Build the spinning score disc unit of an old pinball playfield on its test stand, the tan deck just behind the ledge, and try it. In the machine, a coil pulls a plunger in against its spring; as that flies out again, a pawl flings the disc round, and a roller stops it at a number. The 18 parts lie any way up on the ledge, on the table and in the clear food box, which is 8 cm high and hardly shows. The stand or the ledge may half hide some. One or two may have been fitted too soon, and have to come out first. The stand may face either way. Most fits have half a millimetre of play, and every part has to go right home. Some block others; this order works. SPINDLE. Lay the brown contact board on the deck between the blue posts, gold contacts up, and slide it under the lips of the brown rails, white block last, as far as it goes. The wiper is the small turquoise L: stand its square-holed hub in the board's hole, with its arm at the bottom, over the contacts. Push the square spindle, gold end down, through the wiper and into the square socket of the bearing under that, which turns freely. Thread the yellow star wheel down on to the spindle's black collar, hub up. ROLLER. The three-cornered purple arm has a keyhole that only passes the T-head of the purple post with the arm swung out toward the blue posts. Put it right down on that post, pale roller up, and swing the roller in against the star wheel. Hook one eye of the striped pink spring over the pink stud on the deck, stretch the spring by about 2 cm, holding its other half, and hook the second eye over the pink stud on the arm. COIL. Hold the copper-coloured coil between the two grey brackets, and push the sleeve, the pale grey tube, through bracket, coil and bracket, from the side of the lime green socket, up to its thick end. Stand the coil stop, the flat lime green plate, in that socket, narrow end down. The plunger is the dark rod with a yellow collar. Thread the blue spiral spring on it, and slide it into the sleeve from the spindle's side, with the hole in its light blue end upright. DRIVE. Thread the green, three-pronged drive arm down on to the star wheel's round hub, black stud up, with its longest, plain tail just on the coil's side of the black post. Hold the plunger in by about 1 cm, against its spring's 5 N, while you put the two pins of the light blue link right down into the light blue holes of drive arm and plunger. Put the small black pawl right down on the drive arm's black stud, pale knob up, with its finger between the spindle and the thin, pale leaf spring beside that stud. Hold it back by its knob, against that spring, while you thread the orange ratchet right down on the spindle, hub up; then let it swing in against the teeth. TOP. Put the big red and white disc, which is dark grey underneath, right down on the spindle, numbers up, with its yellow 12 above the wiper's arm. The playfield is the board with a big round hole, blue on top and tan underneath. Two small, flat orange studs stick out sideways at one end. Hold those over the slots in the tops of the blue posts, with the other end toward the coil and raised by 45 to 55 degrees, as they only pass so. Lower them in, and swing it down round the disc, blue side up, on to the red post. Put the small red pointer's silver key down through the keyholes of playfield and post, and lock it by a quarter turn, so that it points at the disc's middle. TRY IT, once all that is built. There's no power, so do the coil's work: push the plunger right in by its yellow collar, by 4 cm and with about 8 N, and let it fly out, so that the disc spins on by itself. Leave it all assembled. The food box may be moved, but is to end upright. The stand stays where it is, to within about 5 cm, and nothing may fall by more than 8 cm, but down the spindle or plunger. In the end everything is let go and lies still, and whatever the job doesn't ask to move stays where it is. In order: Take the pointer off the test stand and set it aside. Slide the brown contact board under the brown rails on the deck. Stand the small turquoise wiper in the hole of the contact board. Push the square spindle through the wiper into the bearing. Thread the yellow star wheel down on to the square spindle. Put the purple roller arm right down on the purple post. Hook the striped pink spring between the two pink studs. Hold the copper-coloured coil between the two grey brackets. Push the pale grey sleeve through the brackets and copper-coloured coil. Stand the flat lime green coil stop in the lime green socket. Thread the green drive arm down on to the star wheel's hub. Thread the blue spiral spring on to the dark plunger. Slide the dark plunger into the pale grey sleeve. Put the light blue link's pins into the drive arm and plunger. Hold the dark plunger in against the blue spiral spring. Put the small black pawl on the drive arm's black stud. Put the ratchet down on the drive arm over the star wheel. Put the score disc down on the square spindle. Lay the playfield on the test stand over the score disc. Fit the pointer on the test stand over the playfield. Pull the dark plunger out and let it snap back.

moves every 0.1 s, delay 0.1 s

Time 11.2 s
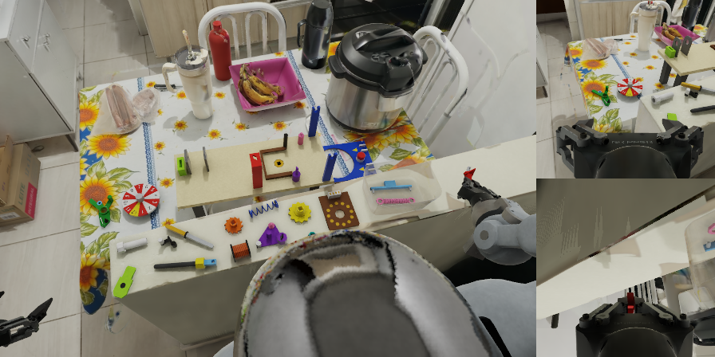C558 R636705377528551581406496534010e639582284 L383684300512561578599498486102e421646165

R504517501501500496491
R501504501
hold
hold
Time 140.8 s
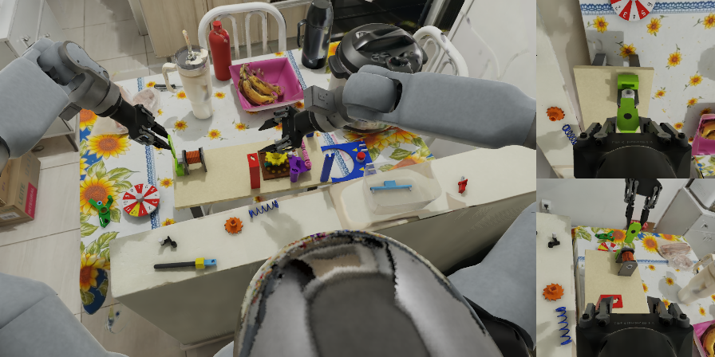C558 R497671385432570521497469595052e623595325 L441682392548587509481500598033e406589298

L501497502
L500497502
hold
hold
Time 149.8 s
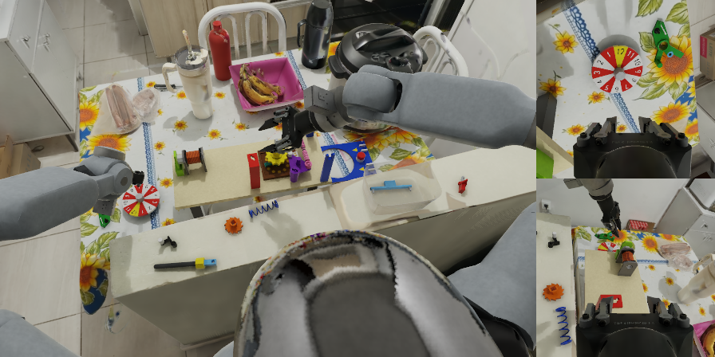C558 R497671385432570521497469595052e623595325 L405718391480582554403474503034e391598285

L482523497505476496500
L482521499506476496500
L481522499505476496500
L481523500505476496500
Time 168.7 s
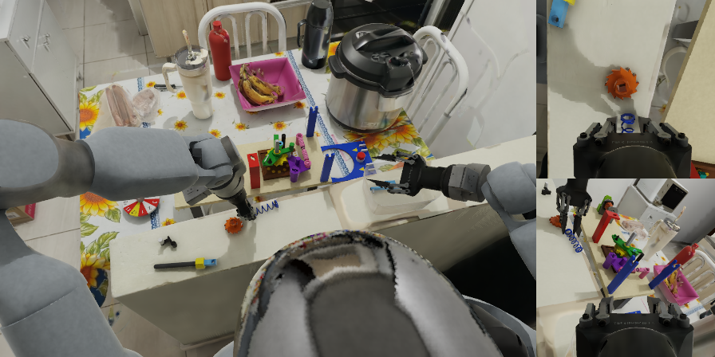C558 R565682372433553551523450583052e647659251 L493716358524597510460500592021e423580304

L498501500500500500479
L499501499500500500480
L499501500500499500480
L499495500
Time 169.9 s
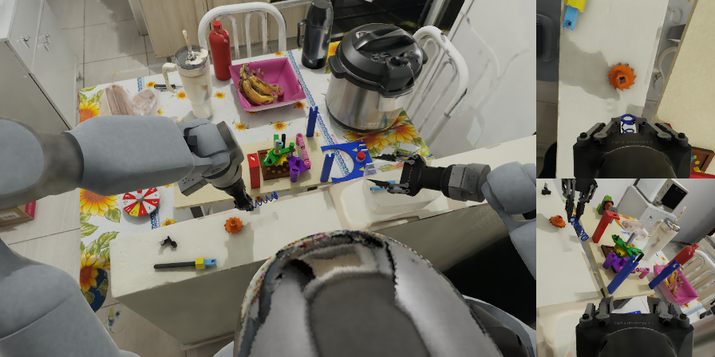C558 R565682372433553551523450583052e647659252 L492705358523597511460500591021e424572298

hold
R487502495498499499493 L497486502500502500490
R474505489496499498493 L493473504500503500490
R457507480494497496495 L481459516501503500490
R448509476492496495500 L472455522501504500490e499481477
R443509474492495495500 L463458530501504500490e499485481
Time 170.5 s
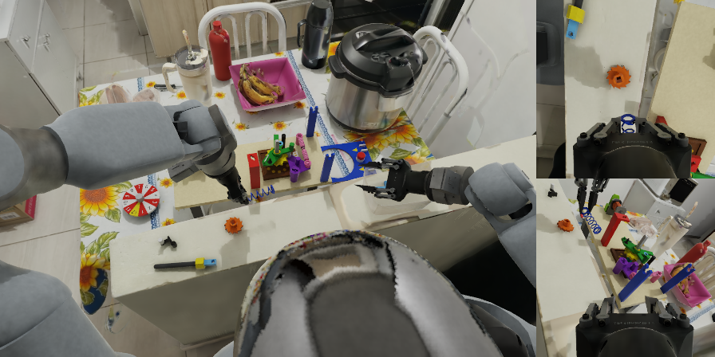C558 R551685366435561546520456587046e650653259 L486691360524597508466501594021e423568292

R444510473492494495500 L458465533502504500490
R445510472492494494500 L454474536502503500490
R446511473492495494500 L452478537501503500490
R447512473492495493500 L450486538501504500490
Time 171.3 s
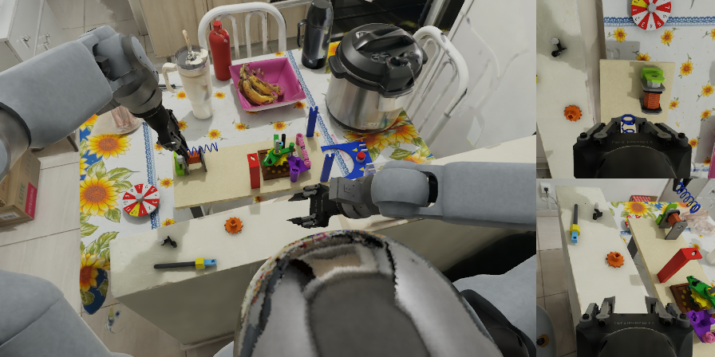C558 R509693345442578523507477597046e635604312 L449679384526597504481501598021e419573295

R447511475492494495500 L462511528
R447511476492495495500e420460551 L476511518501501500490
R446510477493496494500e414461542 L484511511
R449510481494496493500 L493506505
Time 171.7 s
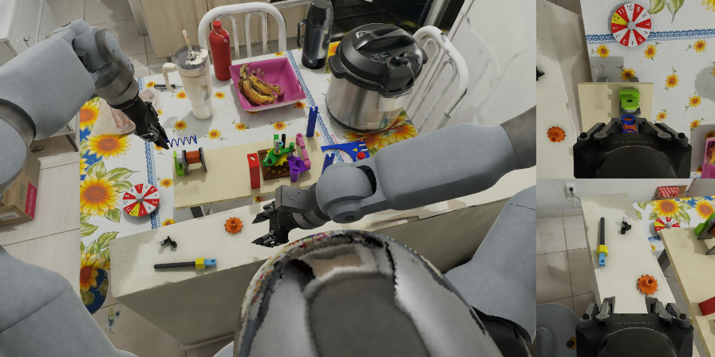C558 R488698334447584510501489599046e607591333 L439683392526597505484499599021e418580300

R446510479493496495500 L496503502
R454509482494497495500e431486515 L498501501
R461508484495497496500e439484506 L498501500
R473504492498498497500
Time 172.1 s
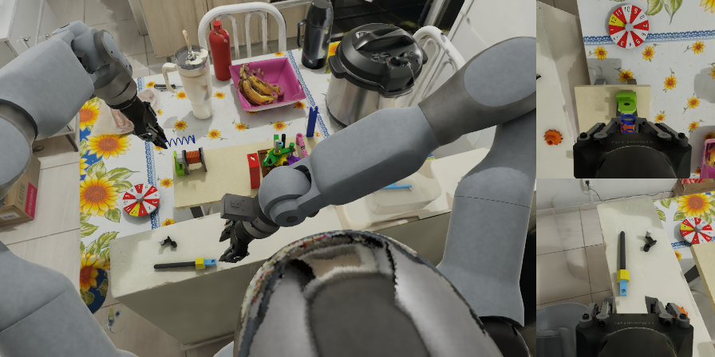C558 R472701326453588500496498600046e583585341 L438684392526597505483499599021e417581301

R482503495498499498500
R492502497
R498501499
hold
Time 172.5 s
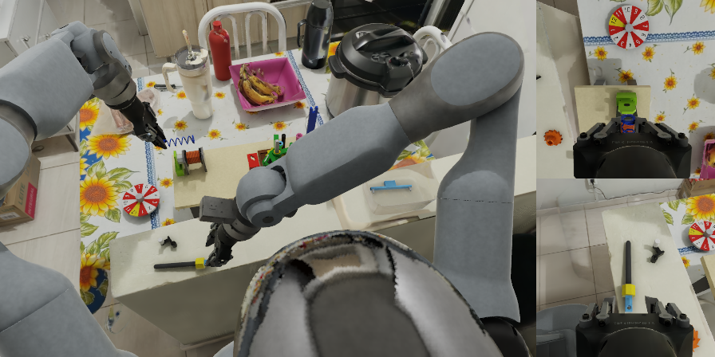C558 R466702324454589497495500600046e572584342 L438684392526597505483499599021e417581301

hold
R494514499
R487527499
R488528499
R491520500
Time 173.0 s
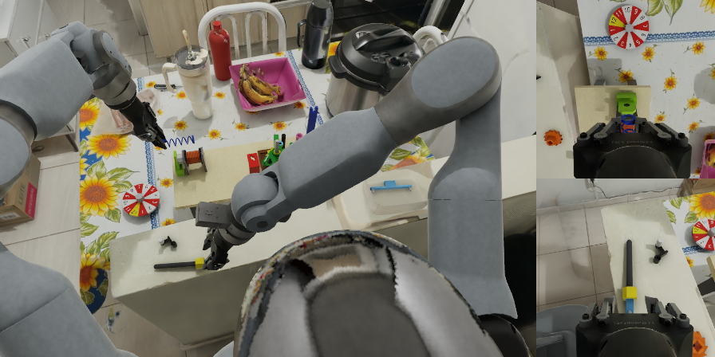C558 R462709323455589497495501600046e567587344 L438684392526597505483499599021e417581301

R493514501
R494513500
R496509500500500500486e498513506
R497505500500500500486e501512505
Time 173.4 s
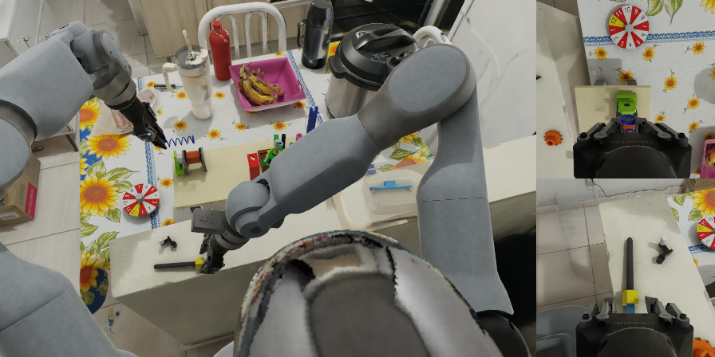C558 R460714323455589497494501600042e563591346 L438684392526597505483499599021e417581301

R499502501500501500460
R499500501500500500465
R500500500500500500476
R500500501500500500476
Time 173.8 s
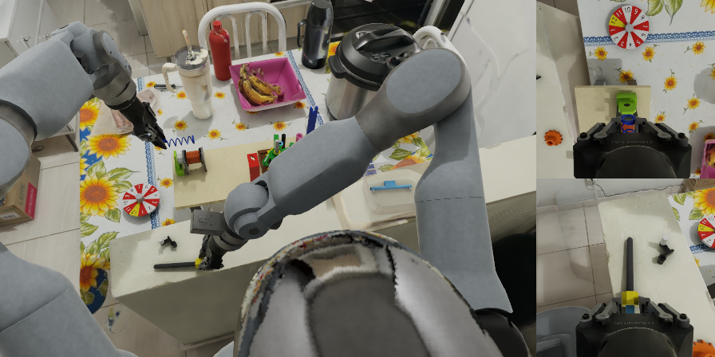C558 R460714323455589497495501600025e563593347 L438684392526597505483499599021e417581301

R500500501500500500476
R500495500
R500489500
R500473500
R500462499
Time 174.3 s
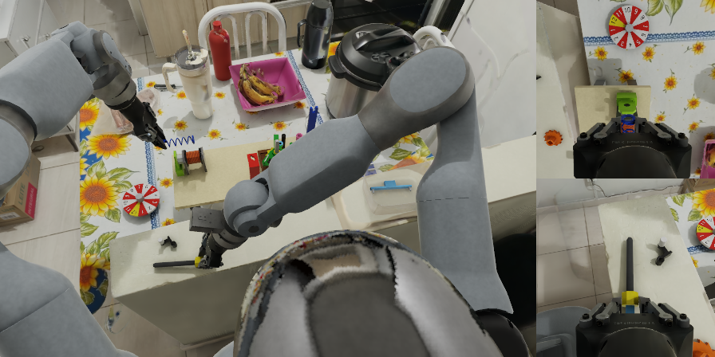C558 R460711323455589497495501600025e564592346 L438684392526597505483499599021e417581301

R499473501
R499490500
R501500498
hold
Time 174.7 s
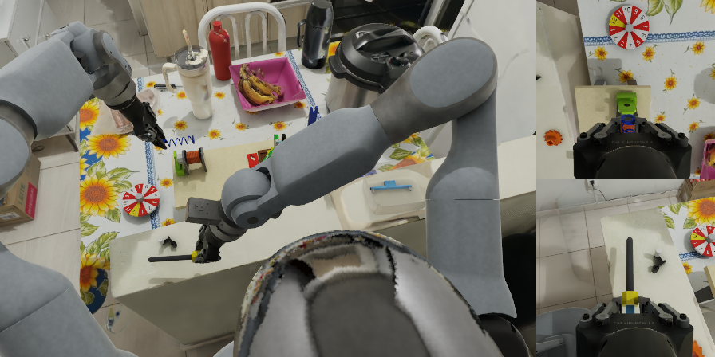C558 R460703323455589497495501600025e569586343 L438684392526597505483499599021e417581301

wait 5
R501487503
R502475506500499501490
R503459516
R506453523501498501490e519464474
R506452534501498502490e518463471
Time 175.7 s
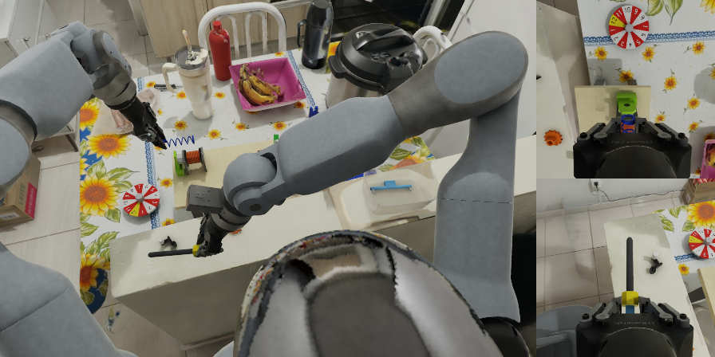C558 R462690326455589494492503600025e574580339 L438684392526597505483499599021e417581301

R509456542502499502490
R513464547
R514468548501500502490e513484482
R515474551501499502490e506484483
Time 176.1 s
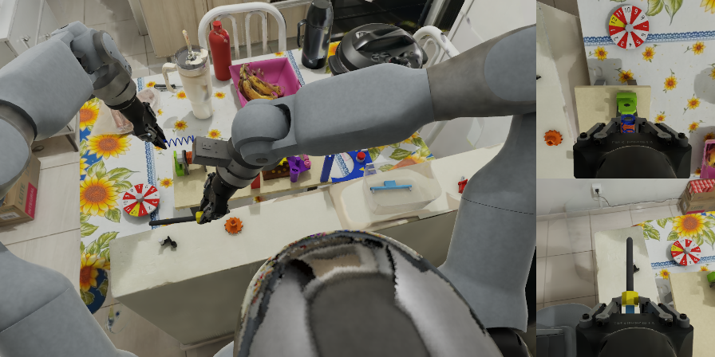C558 R466676341453588492488503599025e581572332 L438684392526597505483499599021e417581301

R516477556
R516484556501500502490
R516487557501499502490e499500500
R518494557500499502490e494502504
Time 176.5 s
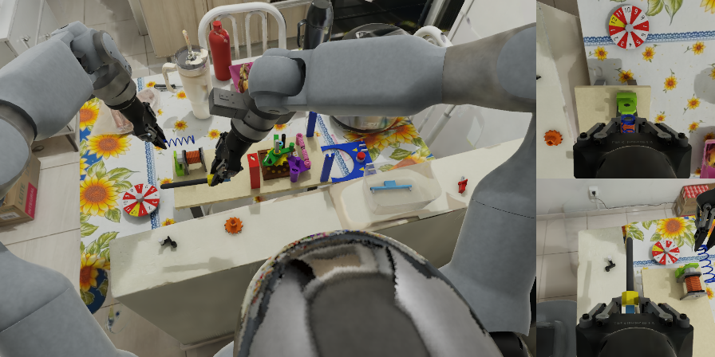C558 R472669358453588492486501599025e583570330 L438684392526597505483499599021e417581301

R518498558
R518504557501500501490
R518509555501499501490
R517516553501499501490
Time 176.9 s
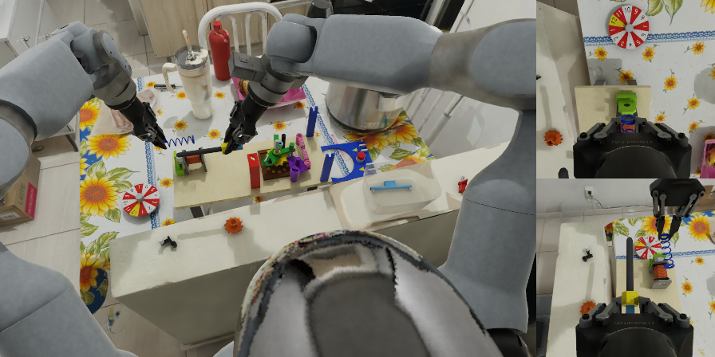C558 R478669379452587491483501599025e580573333 L438684392526597505483499599021e417581301

R517522551500499501490
R513526540e497532522
R510528531501500501490e500530519
R504520517
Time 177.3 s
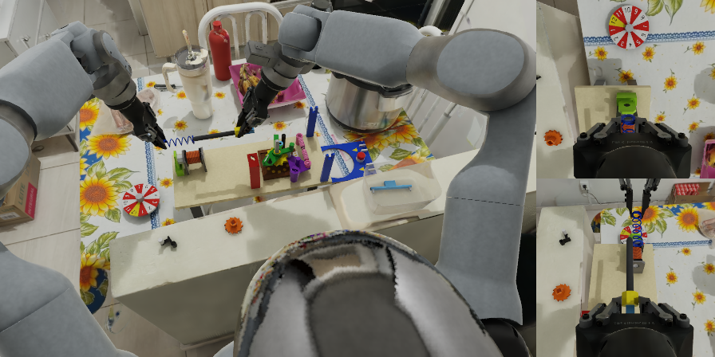C558 R484679398451587490481500598025e578584341 L438684392526597505483499599021e417581301

R504515510
R502507506
R501504503
R501501503
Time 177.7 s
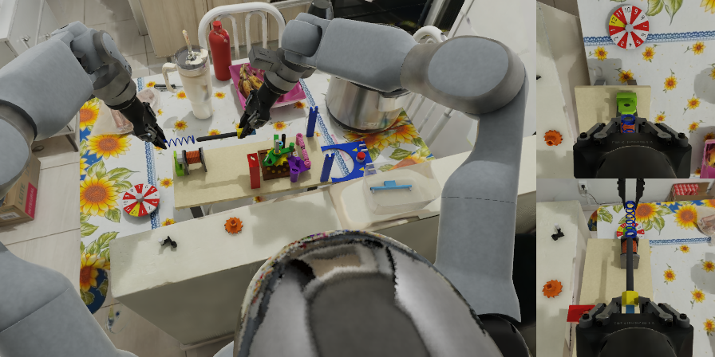C558 R484683399450586490481500598025e578588344 L438684392526597505483499599021e417581301

R501501503
R501501502
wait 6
L502501500
L504502500500501499490
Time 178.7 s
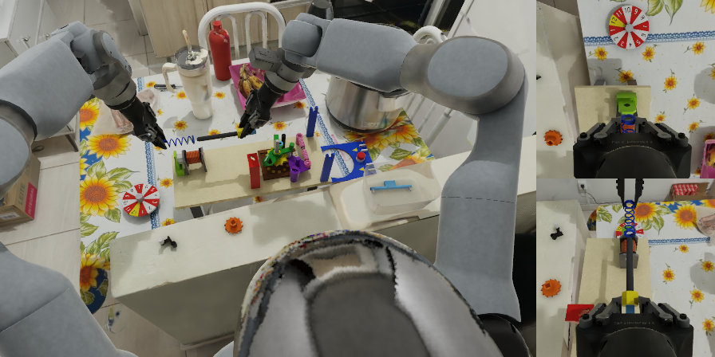C558 R484683400450586490481500598025e578588344 L438684392526597505483499599021e417581301

L505502500
L506501501
L507499502
L507499502
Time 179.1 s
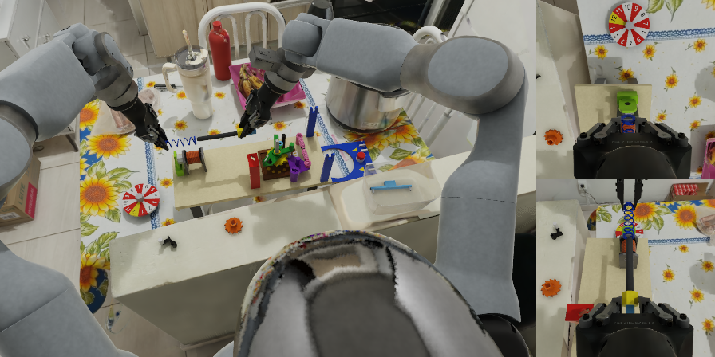C558 R484683400450586490481500598025e578588344 L439684392527596505484500599021e417581301

L507499502
L507500501
L508500501
L508500501
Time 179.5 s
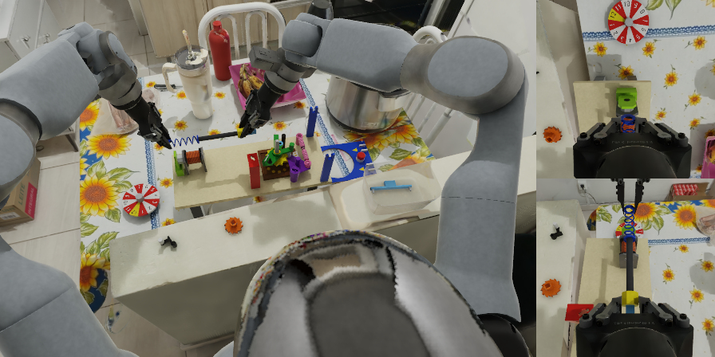C558 R484683400450586490481500598025e578588344 L441684392526596505484499599021e418581302

L508499501
L508500501
L509500501
L511500501
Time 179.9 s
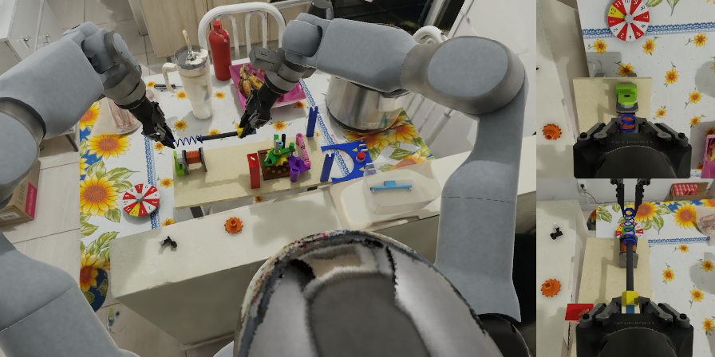C558 R485683400450586490481500598025e578588344 L444684393526596505484499599021e419581302

L512500501
L512500501
L512500502
L512500502
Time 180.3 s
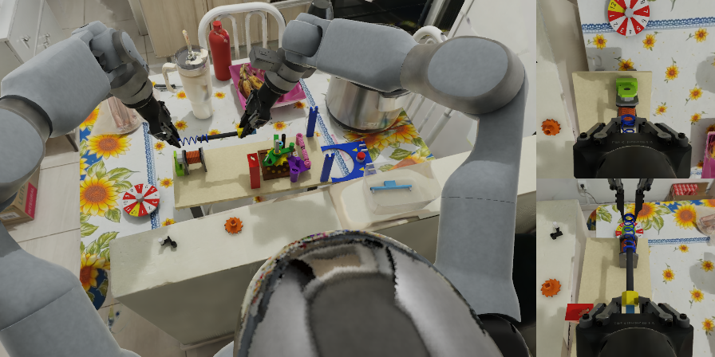C558 R485683400450586490481500598025e578588344 L447684394526596505484499599021e421581303

L512500502
L512499501
L512499501e499502501
L512499501e499503501
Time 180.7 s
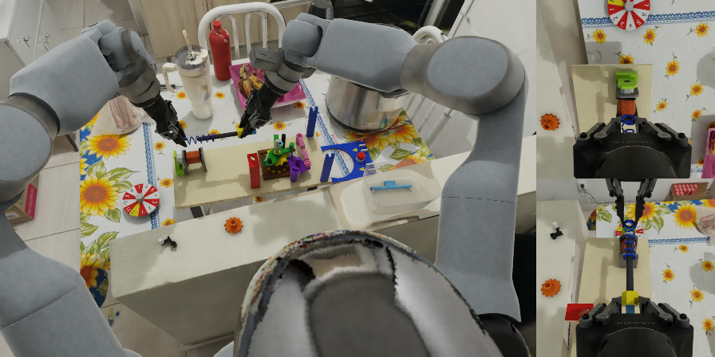C558 R485683400450586490481500598025e578588344 L451684394526596505484499599021e422581304

L512500501
L511500501
L512500502
L512500502
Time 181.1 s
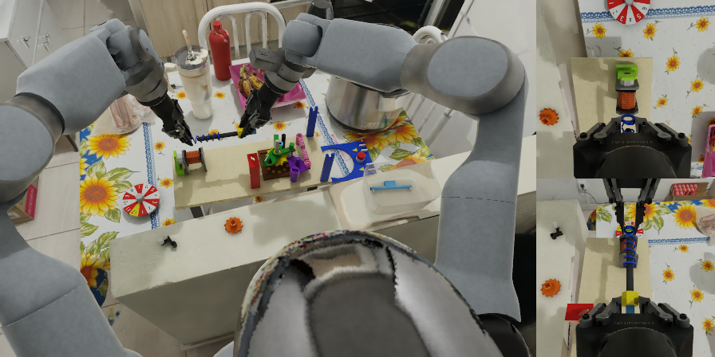C558 R485683400450586490481500598025e578588344 L455684395526596505484499599021e423581305

L512500502
L512499501
L512499501e499503502
L512500502e498504502
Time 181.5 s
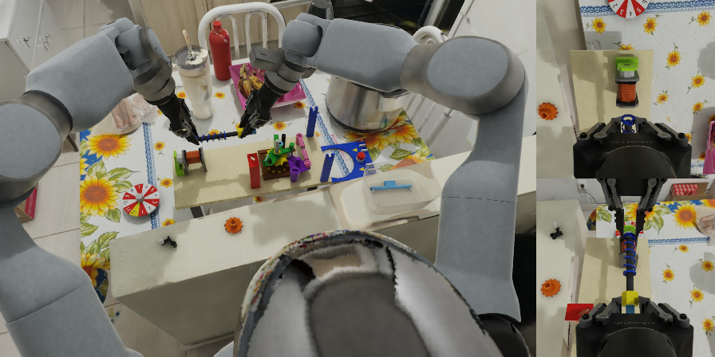C558 R485683400450586490481500598025e578588344 L458684396526596505484499599021e424582306

L512500501
L511500501
L512499501
L512500502
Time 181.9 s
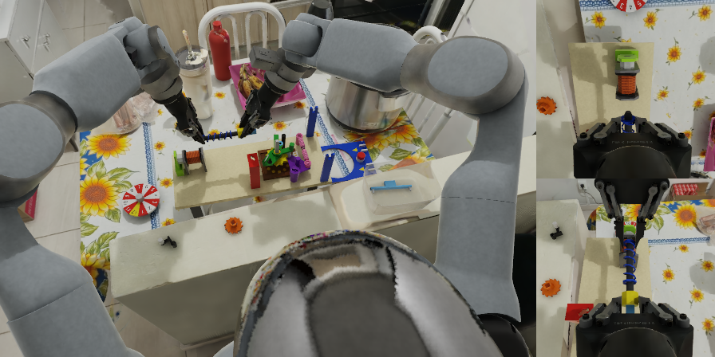C558 R485683400450586490481500598025e578588344 L463684396526596505484499599021e424583307

L508500501
L504500500e497503501
L502499500e496503500
L502499499
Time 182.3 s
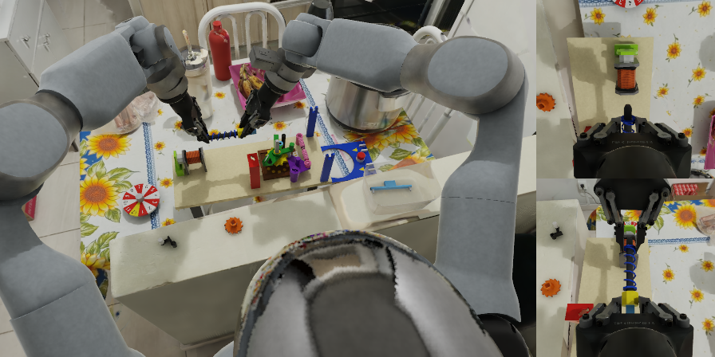C558 R485683400450586490481500598025e578588344 L465684397526596505484499599021e425583307

hold
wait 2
L501500500500500500522
L501500500500500500522
L500500500500500500519
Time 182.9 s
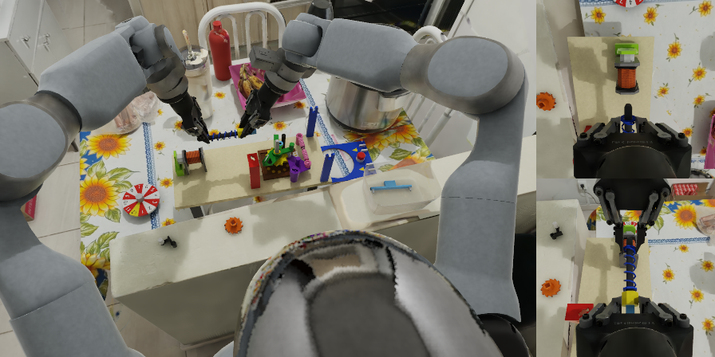C558 R485683400450586490481500598025e578588344 L465684397526596505484499599029e424583307

L500500500500500500506
hold
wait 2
L498494500
L496488500
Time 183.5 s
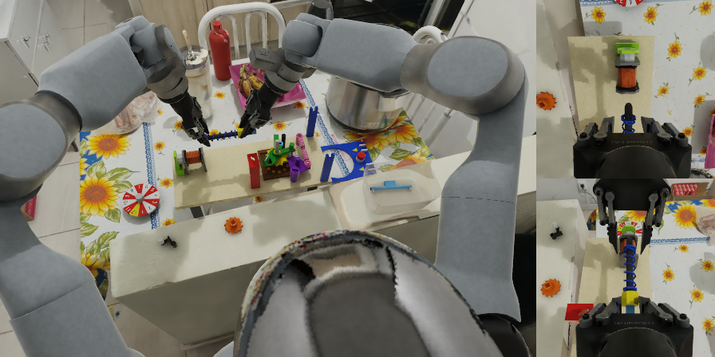C558 R485683400450586490481500598025e578588344 L465684396527596504484500599041e424583307

L492473501
L488463502
R505507501 L491473503
R510515502 L495490503
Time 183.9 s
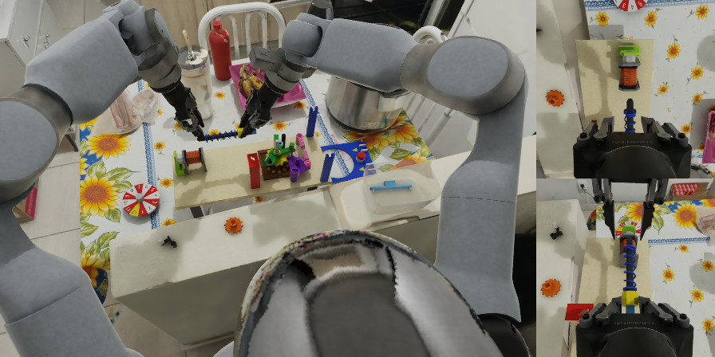C558 R485683400450586491481500598025e578589344 L462673396527596505484499599041e424580305

R512529501e509519507
R510538499498499500490e508524510
R504536496
R502530499
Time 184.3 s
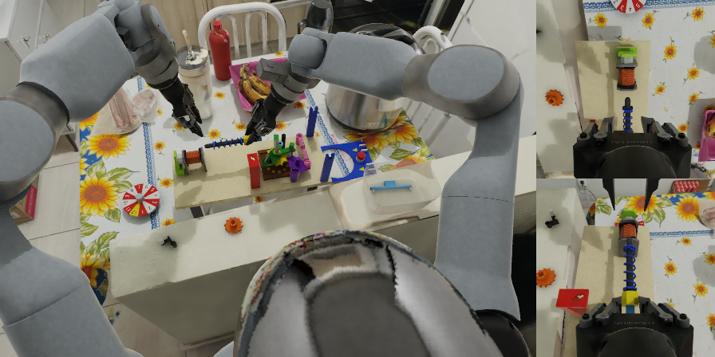C558 R488695401450586489481501598025e580594346 L462673396527596505484499599041e424580304

R502520500 Le495503500
R502515500 Le495504500
R501507500
R501504500
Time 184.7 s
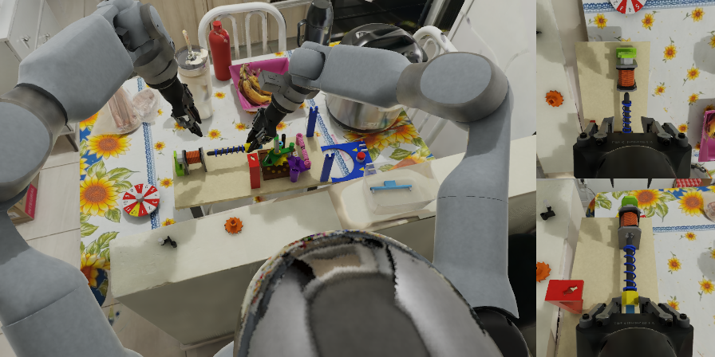C558 R488701401449586489481501598025e580598348 L462673396527596505484499599041e423580304

hold
hold
hold
hold
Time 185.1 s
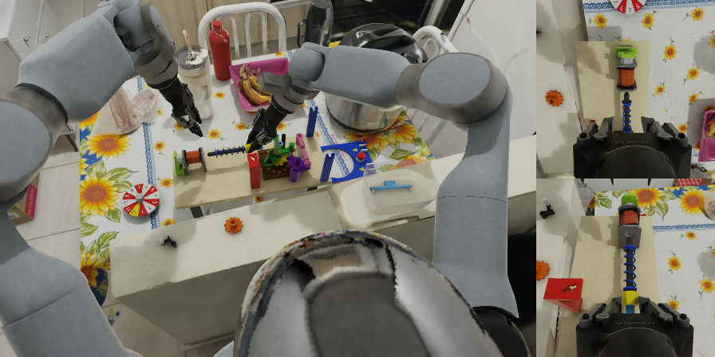C558 R488701401450586489481501598025e580598348 L462673396527596505484499599041e423580304

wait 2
R498500499
R496500499
R495500499
R494499499
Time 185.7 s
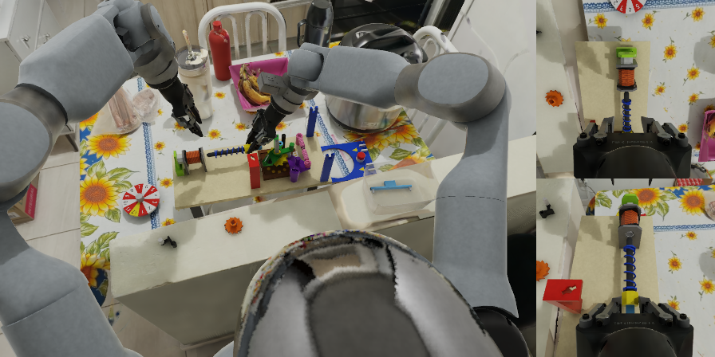C558 R488701401450586489480501598025e579598348 L462673396527596505484499599041e423581304

R494499499
R494499499
R494499499
R494499499
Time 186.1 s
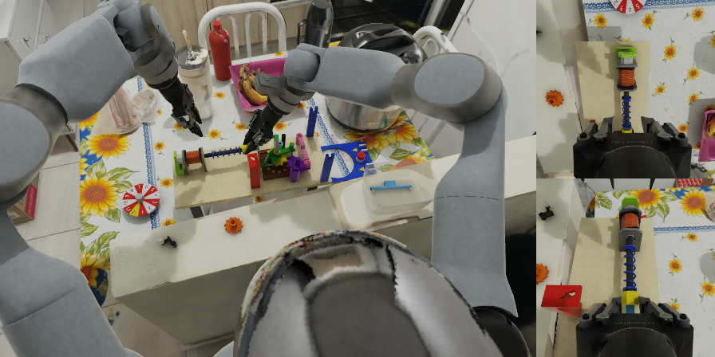C558 R486701400450586489480501598025e578599348 L462673396527596505484499599041e423581304

R494499499e502504501
R494500499e502505502
R495499498
R496499499
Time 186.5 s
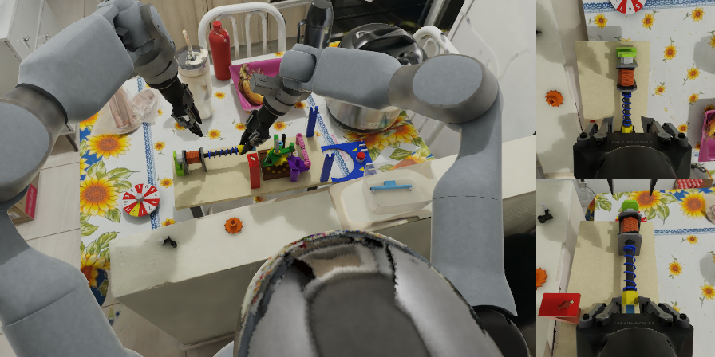C558 R484701400450586489480501598025e578600349 L462673396527596505484499599041e423581304

R494499499
R493499498
R495499498
R495499499
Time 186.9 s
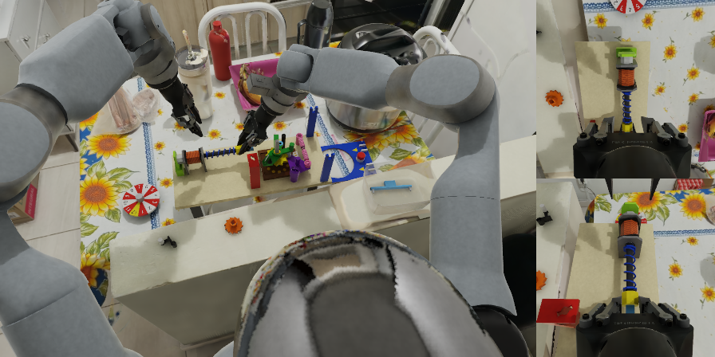C558 R482701400450586489480501598025e577600349 L462673396527596505484499599041e423581304

R494500498
R493499498e501505502
R495499498e503506502
R497499499
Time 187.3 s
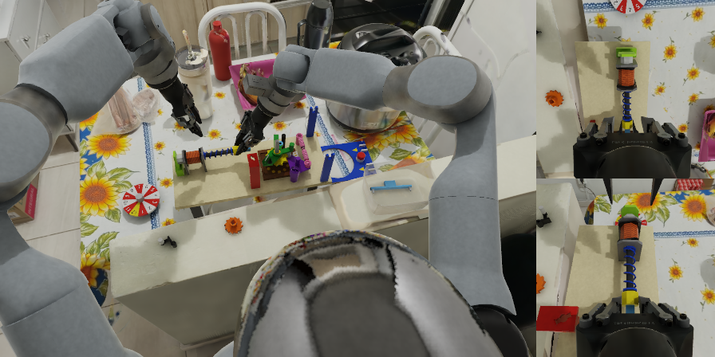C558 R480701399450586490480500598025e576601349 L462673396527596505484499599041e423581304

hold
hold
hold
R500499499499501500521
R500499499500501500521
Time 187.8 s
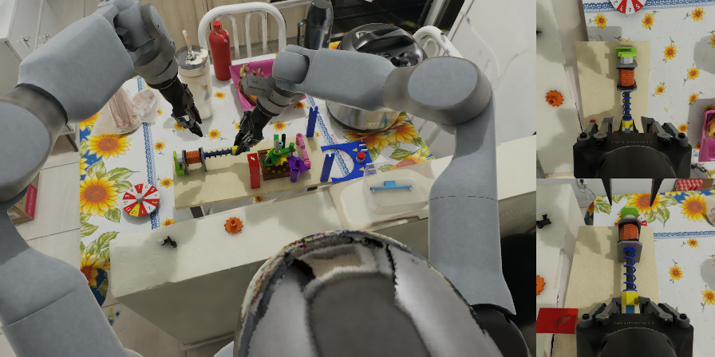C558 R479701399450586489481501598026e576602350 L462673396527596505484499599041e423581304

R500500499500500500518
R501500499500500500506
hold
hold
